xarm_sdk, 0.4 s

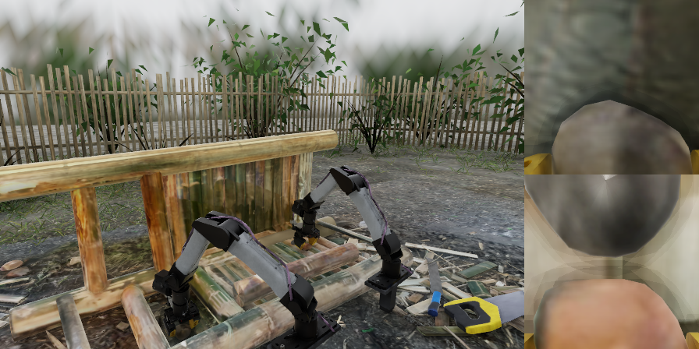R 440 -256 114, 16 -3 -99, -9 -100 2, 63. L 415 406 13, 16 -5 -99, -10 -99 3, 58. Camera -466 773 781, 75 -62 -22, -64 -77 0
right.set_servo_cartesian([439.7, -255.9, 114.4, 178.9, -9.2, -4.9])
right.set_gripper_position(563)
left.set_servo_cartesian([414.9, 405.9, 12.6, 178.2, -9.6, -5.2])
left.set_gripper_position(525)

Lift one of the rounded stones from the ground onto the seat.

right.set_servo_cartesian([440.5, -256.5, 111.1, 179.6, -9.1, -5.0])
right.set_gripper_position(717)
left.set_servo_cartesian([408.0, 407.1, 5.6, 179.0, -8.3, -5.4])
left.set_gripper_position(468)
